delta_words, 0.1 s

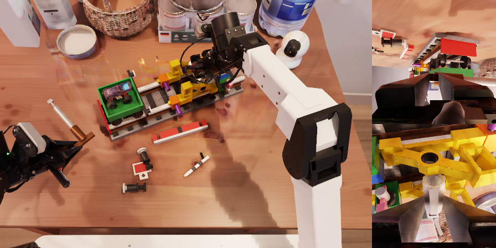R 51 685 508, -43 83 37, -87 -27 -41, 23. L -241 675 271, 62 52 59, -69 1 72, 13. Camera 784, 3 90 44, 100 -3 0

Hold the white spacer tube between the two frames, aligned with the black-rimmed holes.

R down 10 near 2 tipnear 1 tipright 1 close 14 L right 0 tipaway 0 close 13
